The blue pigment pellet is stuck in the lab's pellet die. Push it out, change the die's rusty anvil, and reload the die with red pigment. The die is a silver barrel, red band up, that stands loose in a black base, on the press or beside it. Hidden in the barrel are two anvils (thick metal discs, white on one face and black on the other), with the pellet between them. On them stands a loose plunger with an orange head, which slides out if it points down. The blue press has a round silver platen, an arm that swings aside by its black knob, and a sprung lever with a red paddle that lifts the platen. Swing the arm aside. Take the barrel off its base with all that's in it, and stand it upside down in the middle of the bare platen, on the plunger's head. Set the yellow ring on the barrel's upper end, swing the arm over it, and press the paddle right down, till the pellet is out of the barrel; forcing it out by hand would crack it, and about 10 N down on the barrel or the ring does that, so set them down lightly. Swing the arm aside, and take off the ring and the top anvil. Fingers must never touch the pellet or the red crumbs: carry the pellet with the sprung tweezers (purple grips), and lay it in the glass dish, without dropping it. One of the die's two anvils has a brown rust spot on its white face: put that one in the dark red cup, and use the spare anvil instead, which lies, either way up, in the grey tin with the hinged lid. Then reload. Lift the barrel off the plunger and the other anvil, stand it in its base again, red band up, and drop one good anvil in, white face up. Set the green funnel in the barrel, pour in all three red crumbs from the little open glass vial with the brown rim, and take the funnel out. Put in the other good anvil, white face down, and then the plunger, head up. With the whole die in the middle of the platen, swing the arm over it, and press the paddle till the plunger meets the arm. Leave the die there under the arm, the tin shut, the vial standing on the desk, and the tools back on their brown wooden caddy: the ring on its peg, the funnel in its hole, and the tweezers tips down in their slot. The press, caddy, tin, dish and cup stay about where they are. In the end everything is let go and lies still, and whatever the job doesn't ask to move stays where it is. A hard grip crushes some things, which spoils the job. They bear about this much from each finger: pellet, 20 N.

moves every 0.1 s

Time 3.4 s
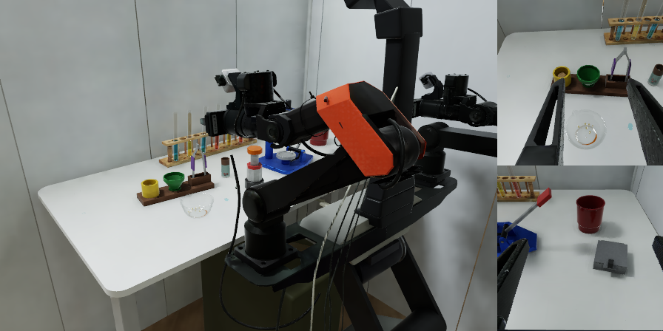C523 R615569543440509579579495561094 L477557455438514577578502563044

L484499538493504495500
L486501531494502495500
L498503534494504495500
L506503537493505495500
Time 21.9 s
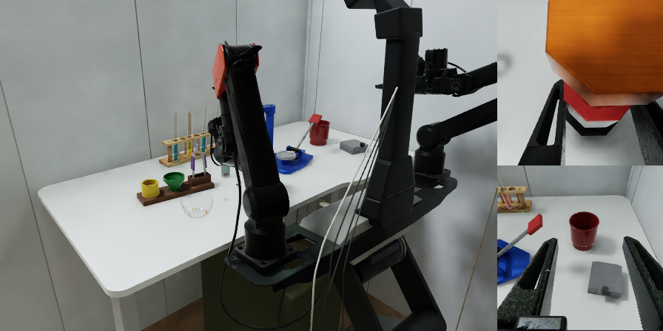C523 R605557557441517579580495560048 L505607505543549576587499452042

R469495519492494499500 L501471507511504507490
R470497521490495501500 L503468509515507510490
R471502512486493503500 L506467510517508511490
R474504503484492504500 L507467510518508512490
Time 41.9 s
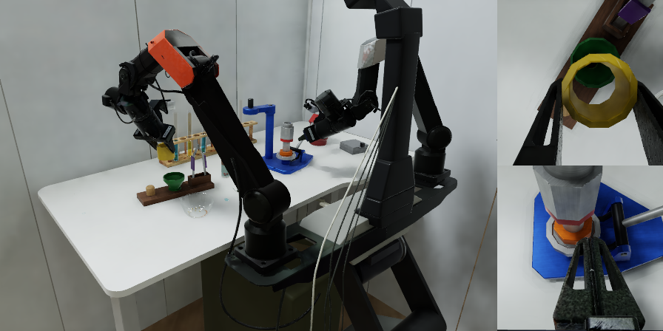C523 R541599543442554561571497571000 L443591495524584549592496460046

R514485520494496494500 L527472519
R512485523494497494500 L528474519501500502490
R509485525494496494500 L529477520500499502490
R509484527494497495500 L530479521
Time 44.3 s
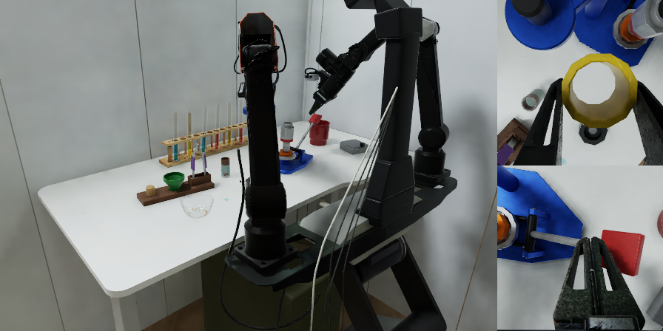C523 R554586573452582531554500584000 L509572536513584554598499478046

L538504520501499500490
L537507519501499500490
L533508518
L523506513500500501490
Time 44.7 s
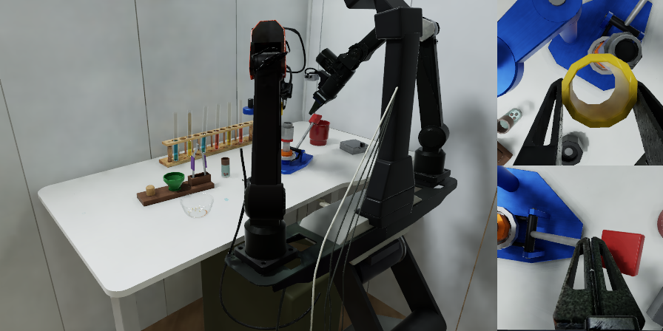C523 R554586573452582531554500584000 L521573542512583555598499481046

L518508510501500501490
L516509509
L515507509501499500490
L512505507
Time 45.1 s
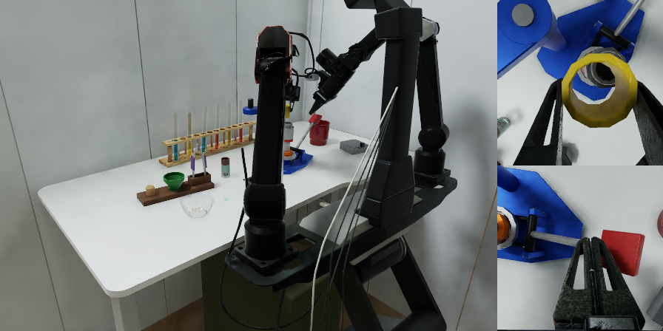C523 R554586573452582531554500584000 L527577546510583555598500482046

L510504506
L507503506
L504501504
L503503503
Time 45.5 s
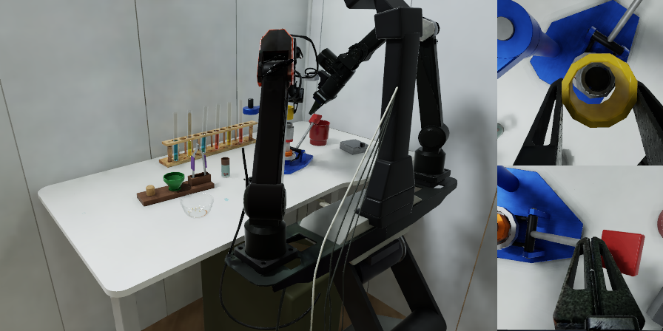C523 R554586573452582531554500584000 L530578547510582556598500482046

L502504502
L503506502501499500490
L502505502
L501502500
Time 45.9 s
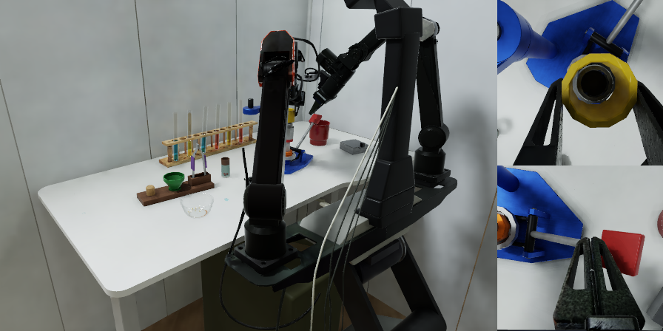C523 R554586573452582531554500584000 L531580548510582556598500483046

hold
L499498501
L499497501
L499497501
L499498501
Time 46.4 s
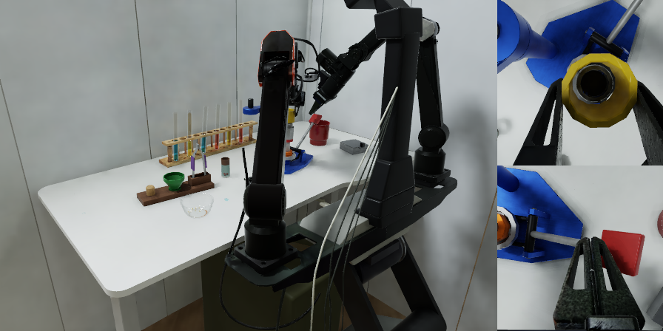C523 R554586573452582531554500584000 L531580548510582556598500483046

L500498501
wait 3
L500501499
L500500498
L501499498
L501500499
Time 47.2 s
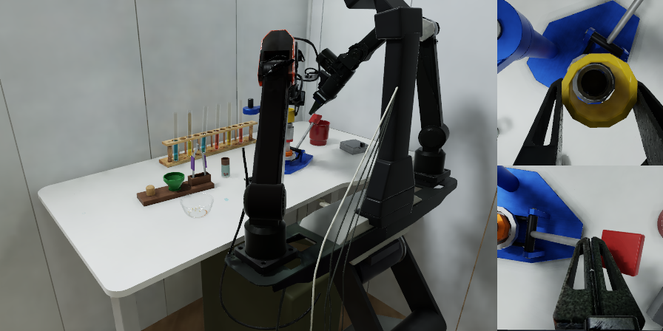C523 R554586573452582531554500584000 L531580548510582556599500483046

L502502500
L501504500
L500506500
L498507500
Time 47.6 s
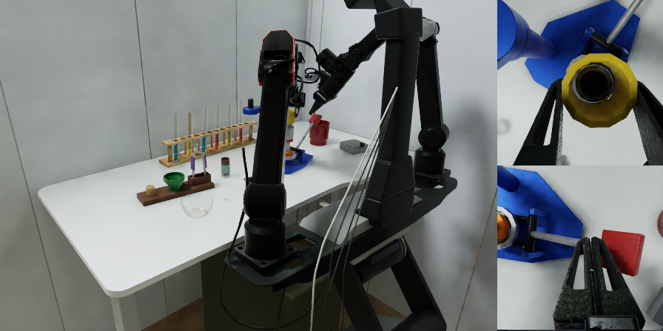C523 R554586573452582531554500584000 L531582548510582556599500483046

L498505500
L498503500
L499503500
L500502500
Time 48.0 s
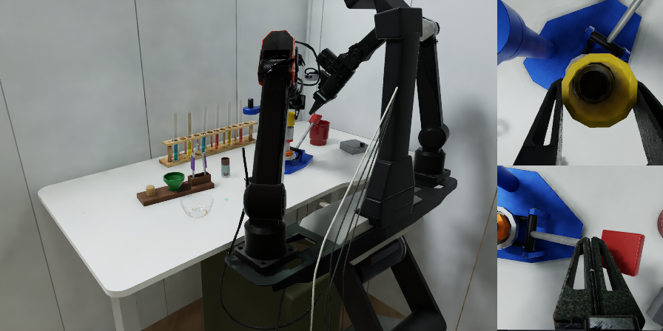C523 R554586573452582531554500584000 L531583547510582556599500483046

hold
hold
hold
L500500501500500501521
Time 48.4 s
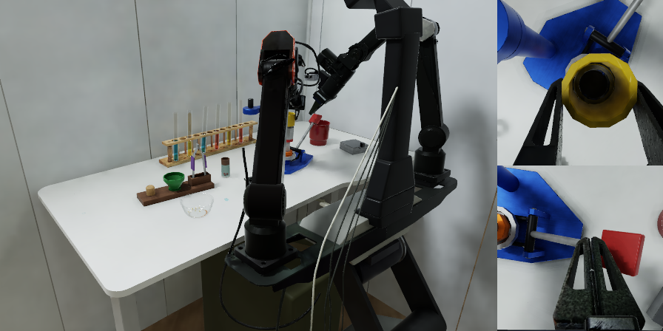C523 R554586573452582531554500584000 L531583547510582556599500483049

L499500500500500501521
L500501500500500500514
hold
hold
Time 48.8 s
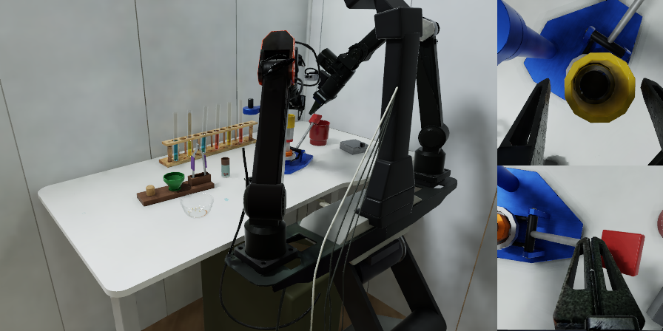C523 R554586573452582531554500584000 L531583548509582557599500483065

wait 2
L499492498
L499483497
L492472494503502499500
L486465493507504498500
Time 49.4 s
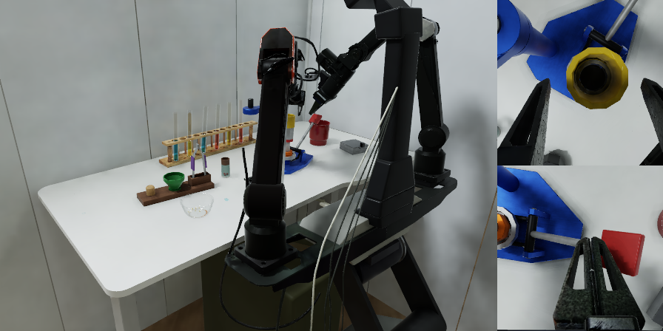C523 R554586573452582531554500584000 L530578546512581557598500480065

L471461490511506496478
L459462489514507495478
L453468489514505496489
L454473491513504496500
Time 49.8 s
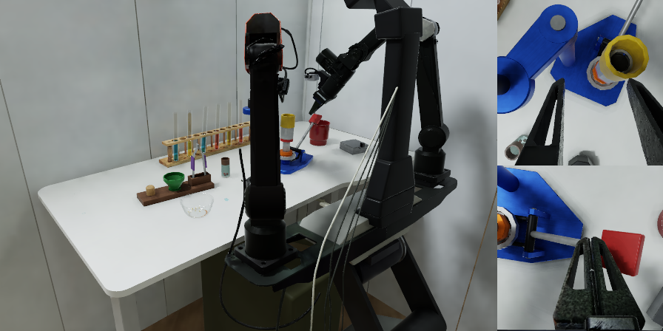C523 R554586573452582531554500584000 L518567543524570567595498468044

L463481493511503497500
L466489496509502497500
L471495499508503497500
L473498500507502498500
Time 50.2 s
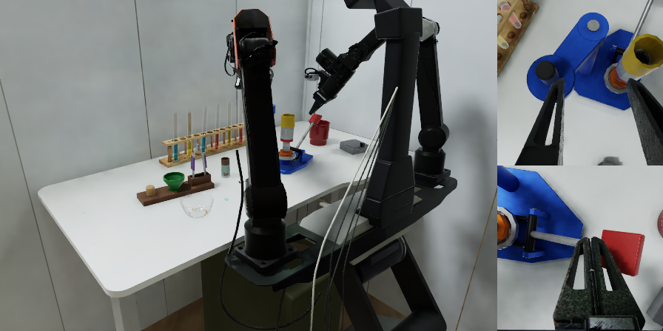C523 R554586573452582531554500584000 L509562542531560574592499462044

L477500500505501499500
L485501500503501499500
L488500501503501499500
L489502501503501499500
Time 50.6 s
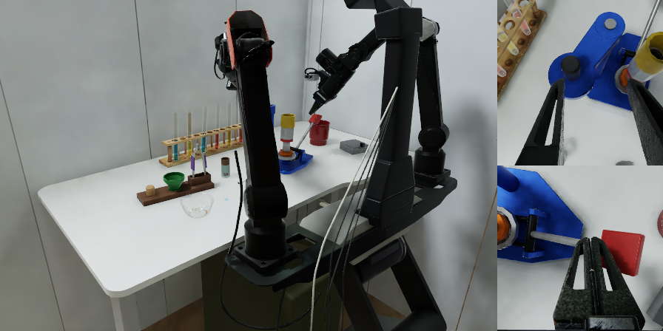C523 R554586573452582531554500584000 L502562542535554577591500459044

L489504501502501499500
L490504501502501499500
L491504502
L491505502502501499500
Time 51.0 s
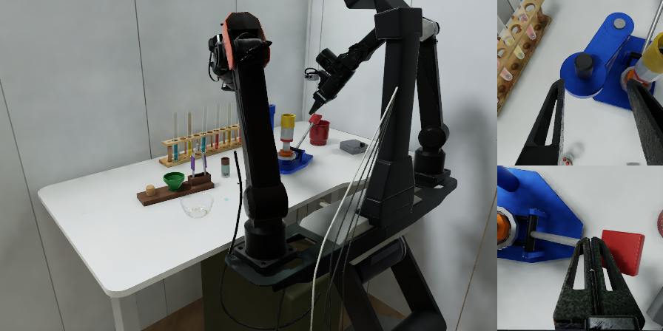C523 R554586573452582531554500584000 L499562543537551578590500457044

L492504501
L494504500
L497502500
hold
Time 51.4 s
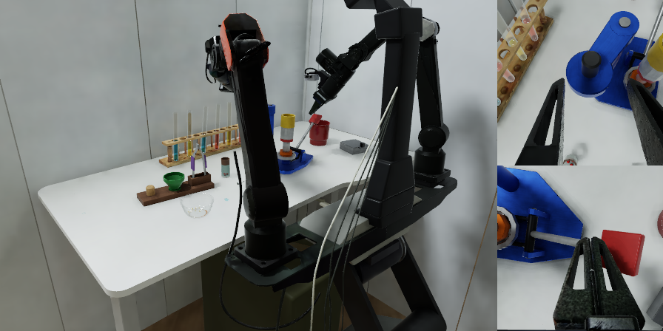C523 R554586573452582531554500584000 L498563543537550578590500457044

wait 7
L503504505
L507508510
L510516516
L512521519
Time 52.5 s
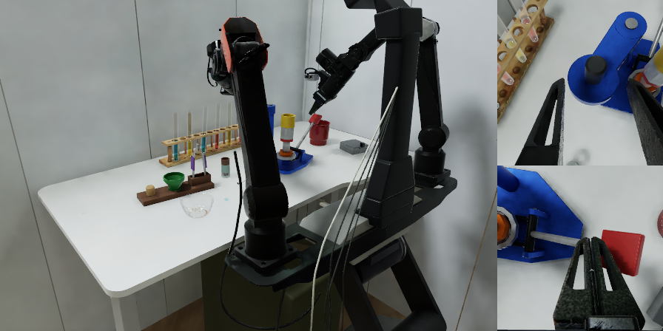C523 R554586573452582531554500584000 L499566547537550579590501457044

L511521517
L509519515
L507512511
L505507507
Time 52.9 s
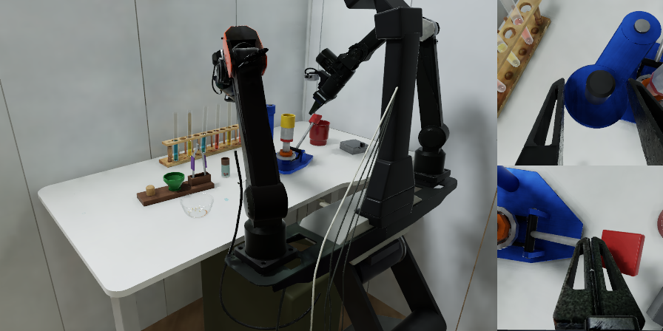C523 R554586573452582531554500584000 L501572551537551578590500457044

L503503503500501500475
L502500502501500500475
L501498502501500500487
L501498501
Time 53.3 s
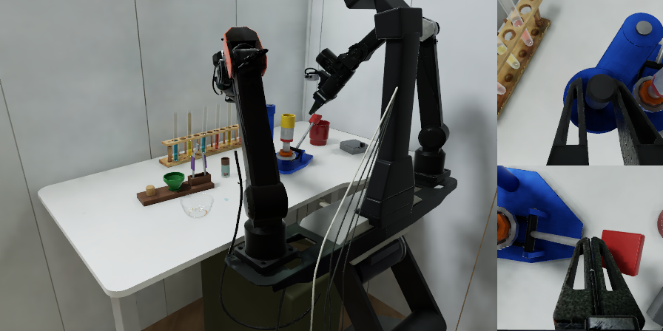C523 R554586573452582531554500584000 L501573552537550578590500457020

hold
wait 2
L505499495500496500500
L508499489500492500500
L516499482500488500500
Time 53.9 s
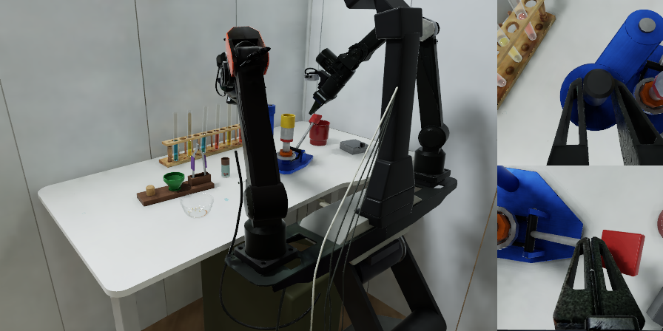C523 R554586573452582531554500584000 L502574551529550581594500466020

L522496478500485500500
L531495478500485500500
L535494481501486500500
L538494487502486500500
